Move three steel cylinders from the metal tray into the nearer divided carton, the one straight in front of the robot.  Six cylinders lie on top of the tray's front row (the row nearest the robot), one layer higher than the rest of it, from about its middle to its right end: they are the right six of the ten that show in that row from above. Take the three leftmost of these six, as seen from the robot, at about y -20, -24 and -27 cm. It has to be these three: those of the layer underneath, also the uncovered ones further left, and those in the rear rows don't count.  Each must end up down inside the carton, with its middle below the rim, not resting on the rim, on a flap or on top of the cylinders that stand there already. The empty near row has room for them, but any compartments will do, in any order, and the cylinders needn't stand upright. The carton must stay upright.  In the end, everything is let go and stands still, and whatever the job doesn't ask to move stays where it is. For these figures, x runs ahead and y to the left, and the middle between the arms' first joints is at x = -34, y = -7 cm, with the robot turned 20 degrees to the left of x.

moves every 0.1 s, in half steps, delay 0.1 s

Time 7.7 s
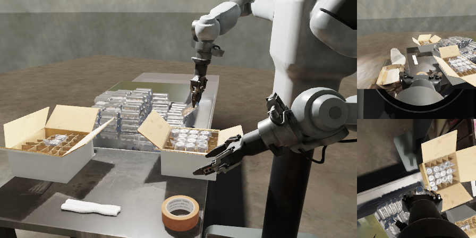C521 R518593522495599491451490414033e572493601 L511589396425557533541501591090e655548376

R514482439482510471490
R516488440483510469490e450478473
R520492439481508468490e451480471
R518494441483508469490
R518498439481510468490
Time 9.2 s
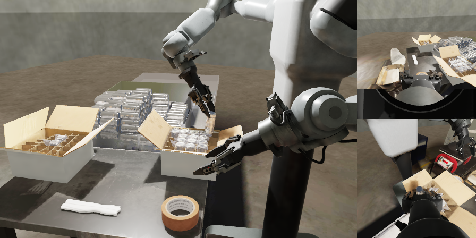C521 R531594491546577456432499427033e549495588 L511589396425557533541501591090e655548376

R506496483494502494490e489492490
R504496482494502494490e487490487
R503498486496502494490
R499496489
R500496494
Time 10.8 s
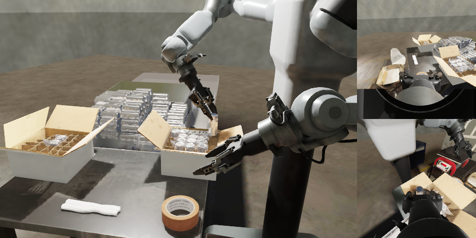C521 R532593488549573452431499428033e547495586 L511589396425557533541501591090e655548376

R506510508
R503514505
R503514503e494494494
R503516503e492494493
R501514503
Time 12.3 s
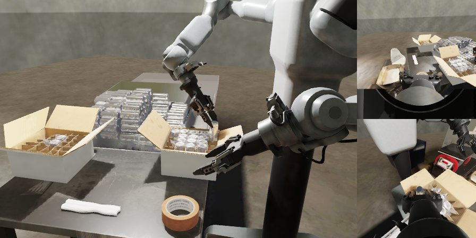C521 R533602489549573452431499428033e546497585 L511589396425557533541501591090e655548376

R502516501
R502516501
R502516501
R504516501
R504516501
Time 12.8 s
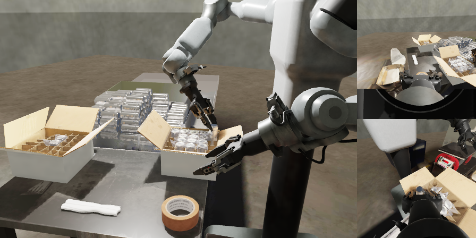C521 R533605489549573452431499428033e545499584 L511589396425557533541501591090e655548376

R502516501
R502516501
R502516501
R504516501
R502516501
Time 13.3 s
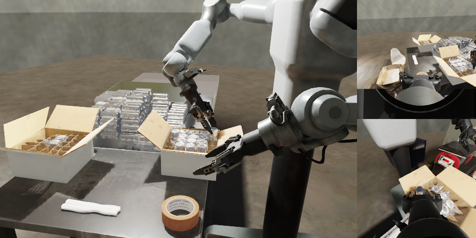C521 R533609489549573452431499428033e544500584 L511589396425557533541501591090e655548376

R502516501
R502516501
R504516501
R504516501
R504516501
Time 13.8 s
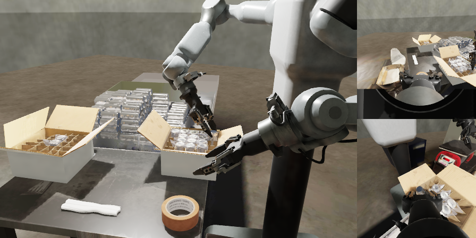C521 R533612489549573452431499428033e543502583 L511589396425557533541501591090e655548376

R502510501
R502506501
hold
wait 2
R502502501503500499514
R502502501503500499506
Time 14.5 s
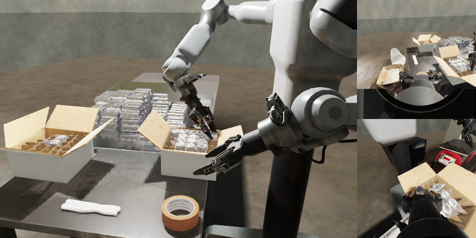C521 R533613489549573452430500428036e543503583 L511589396425557533541501591090e655548376

R502500501500500500505
R503502503
R503502503
R503502503
R503502503
R503502503
R501502503
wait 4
R498458512503498503500
R495414521506496508500
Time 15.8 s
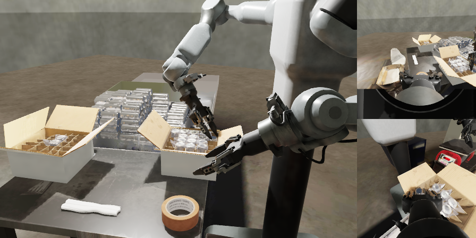C521 R534611490550574454431501427039e545500584 L511589396425557533541501591090e655548376

R477420539511494525500
R465450556514492534500
R468474563516492535500
R468484565516492535500
R471488562516492535500
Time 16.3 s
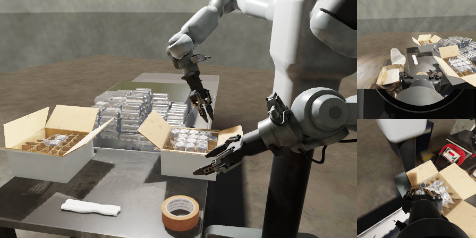C521 R528601504532589469438494422039e555489591 L511589396425557533541501591090e655548376

R471488562516492533500
R473490563516492533500
R470494564516492535500
R473498561514492534500
R475500561515492532500
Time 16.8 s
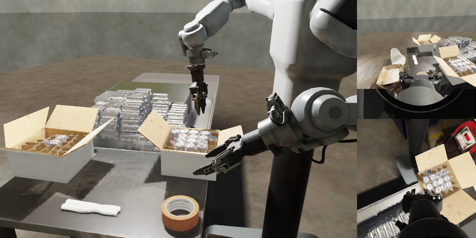C521 R521600521505599486448490415039e568486598 L511589396425557533541501591090e655548376

R477502562516492533505
R475504561516492533505
R478508558515492532500
R480512561515492532500
R482518561515492530500
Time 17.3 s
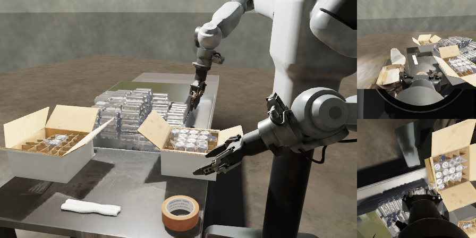C521 R513602538475597501459491409043e582490604 L511589396425557533541501591090e655548376

R482520561515494530500
R483524562515494530500
R488530561513492530500
R499524535508496515500
R501522534506500513500
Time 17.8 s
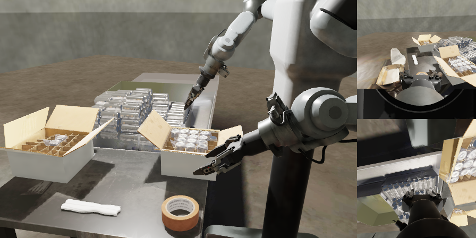C521 R508607553451587511468494405043e596498608 L511589396425557533541501591090e655548376

R485516539510496520500
R494524542509496518500
R502518526504498508500
R501514522504500506500
R491508520505498510500
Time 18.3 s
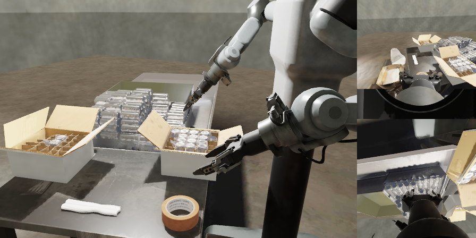C521 R505609560439578515472497404043e602501608 L511589396425557533541501591090e655548376

R495512521506498508500
R497510520504498508500
R497508516502498507500
R499508516503500505500
R497508514503500505500
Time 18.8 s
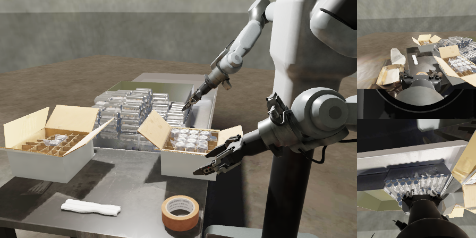C521 R504611564434573517474499403043e603502608 L511589396425557533541501591090e655548376

R496508513503498505500
R497506509
R497504508
hold
hold
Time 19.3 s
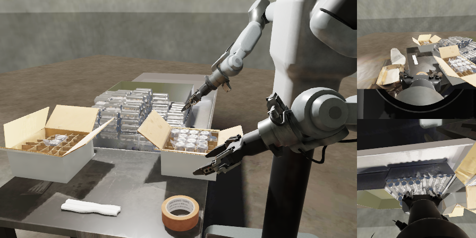C521 R503612566432571517475499403043e601502608 L511589396425557533541501591090e655548376

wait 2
R494518498
R491532497
R494538494503498499500
R498532493
R500526494
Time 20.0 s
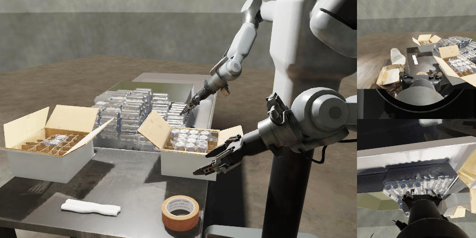C521 R502618566431571518474499403043e593501607 L511589396425557533541501591090e655548376

R499518497
R500514494
R498512493
R499514491
R499514491
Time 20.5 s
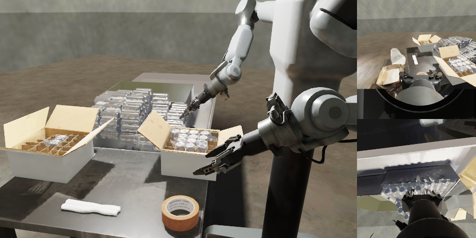C521 R502622565431571518474500403043e587502606 L511589396425557533541501591090e655548376

R501508496500498500487e506510502
R501502503500498500487e520508504
R504502501498500499460
R501500496498500499466
R501500496498500499468
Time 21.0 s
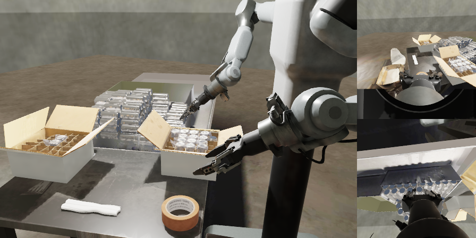C521 R502623566431570518474500403033e587503606 L511589396425557533541501591090e655548376

R501500496500498500468
R501500496500498500468
R501500496
R501500496
R501500496
R501500496
R501500496
R501500496
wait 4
R501464490499500497490
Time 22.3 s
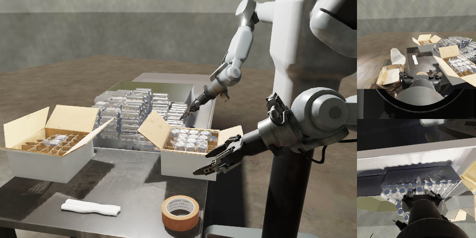C521 R502623566431570518475500403033e590502607 L511589396425557533541501591090e655548376

R499426483
R496402469492506493490
R494398460487512487490
R493414445484512484490
R491432440485510482490
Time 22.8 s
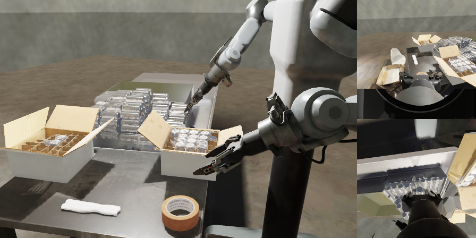C521 R508607554447584513469495405033e598499608 L511589396425557533541501591090e655548376

R489456463491504489490
R488458460491504489490
R503462453488508479490
R491464463492504487490
R489464465492504487490
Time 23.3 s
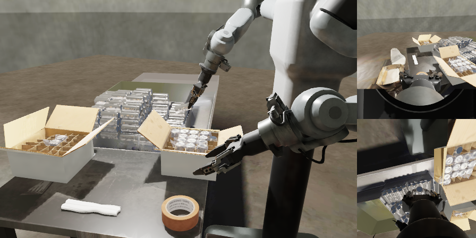C521 R510600542461592506465491407033e590494606 L511589396425557533541501591090e655548376

R504468455489508477490
R492470466494504487490
R489470465494506487490
R506474451487510477490
R493476464492504487490
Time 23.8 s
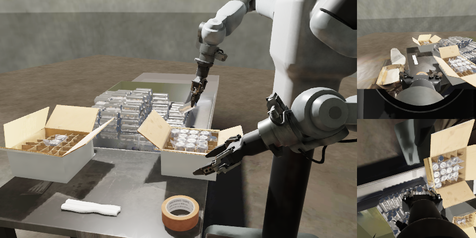C521 R516596530482598497457489410033e580488603 L511589396425557533541501591090e655548376

R491478465492506485490
R509480448485510474490
R498484463492504485490
R496488467492506485490
R511488447487510475490
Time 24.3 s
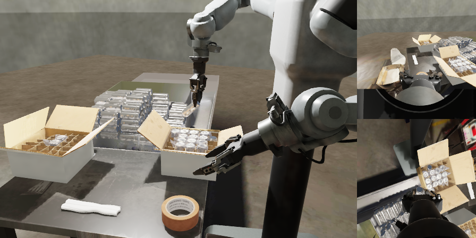C521 R519592520498599488451489414033e569484598 L511589396425557533541501591090e655548376

R511488434484510472490
R510490434482508471490
R511496434483508469490
R513500435485510470490
R514504433485510470490
